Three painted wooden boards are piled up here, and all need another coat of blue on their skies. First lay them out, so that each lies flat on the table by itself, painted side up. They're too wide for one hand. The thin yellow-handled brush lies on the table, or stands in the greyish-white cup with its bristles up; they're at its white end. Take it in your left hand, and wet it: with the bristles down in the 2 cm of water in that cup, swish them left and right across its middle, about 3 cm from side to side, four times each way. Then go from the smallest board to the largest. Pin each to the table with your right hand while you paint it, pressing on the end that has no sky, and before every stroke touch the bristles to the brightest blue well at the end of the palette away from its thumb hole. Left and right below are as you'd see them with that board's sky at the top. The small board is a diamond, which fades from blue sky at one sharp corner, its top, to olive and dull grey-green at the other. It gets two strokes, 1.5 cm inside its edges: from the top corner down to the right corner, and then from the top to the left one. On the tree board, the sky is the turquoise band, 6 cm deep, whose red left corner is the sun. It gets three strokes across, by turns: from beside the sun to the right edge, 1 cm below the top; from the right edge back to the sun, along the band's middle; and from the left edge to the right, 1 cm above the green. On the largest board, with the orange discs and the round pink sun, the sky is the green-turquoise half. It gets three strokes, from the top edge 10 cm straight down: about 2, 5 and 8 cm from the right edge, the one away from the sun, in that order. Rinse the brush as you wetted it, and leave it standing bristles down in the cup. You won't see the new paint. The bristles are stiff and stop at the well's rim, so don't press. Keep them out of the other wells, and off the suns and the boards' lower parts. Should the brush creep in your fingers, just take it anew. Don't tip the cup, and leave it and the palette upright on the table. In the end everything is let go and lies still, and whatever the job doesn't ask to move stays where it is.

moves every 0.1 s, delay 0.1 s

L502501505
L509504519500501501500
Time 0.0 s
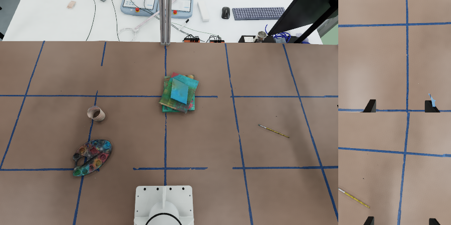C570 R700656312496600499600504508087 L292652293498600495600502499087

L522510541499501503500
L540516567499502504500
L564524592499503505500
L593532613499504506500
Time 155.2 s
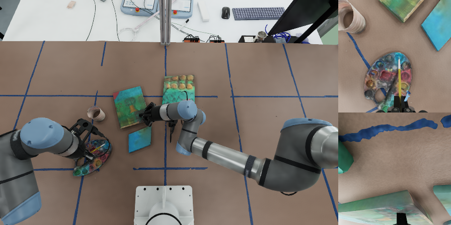C570 R469701316426566513483500401000 L420679262495599491587500451004

R501504499 L496515496
R501504499 L495511495
R501504499 L495509494
R501504499 L495507494
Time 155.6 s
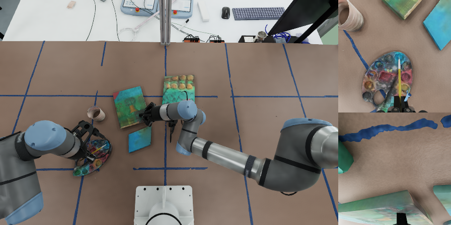C570 R469701316426566513483500401000 L419682261495599491587500451004

R501504499 L496506494
R501504499 L497505495
R501504499 L497504497
R501504499 L498503498
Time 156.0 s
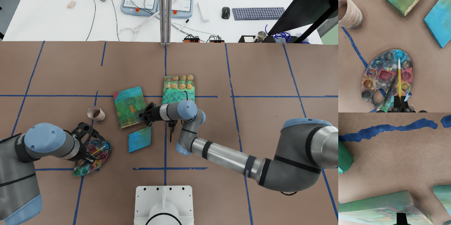C570 R469701316426566513483500401000 L418683260495599491587500451004

R501504499 L498502499
R501504499 L499496500
R501504499 L499489501
R501504499 L500483501
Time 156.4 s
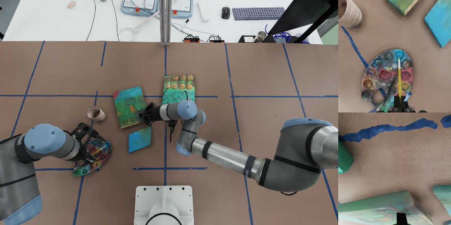C570 R469701316426566513483500401000 L418684260494599491587500451004

R501504499 L501478502
R501504499 L501476502
R501504499 L502475503
R501504499 L502475503
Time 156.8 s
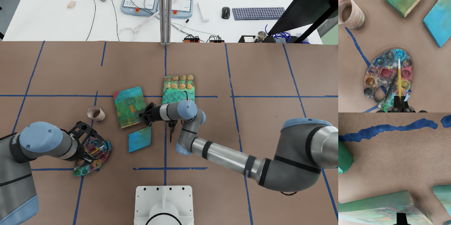C570 R469701316426566513483500401000 L418678260494599490587500451004

R501504499 L502474503
R501504499 L502480502
R501504499 L502480502
R501504499 L502479502
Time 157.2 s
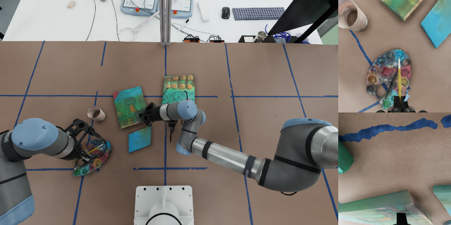C570 R469701316426566513483500401000 L418673261494599490587500451004

R501504499 L502477503
R501504499 L502476503
R501504499 L502475503
R501504499 L502475503
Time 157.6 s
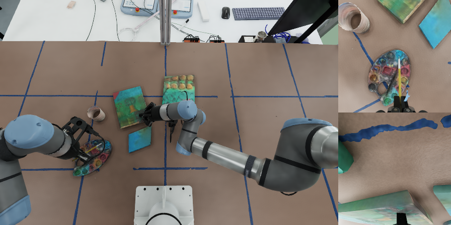C570 R469701316426566513483500401000 L419668261494599490587500451004

R501504499 L502474503
R501504499 L502474503
R501504499 L502480502
R501504499 L501486502
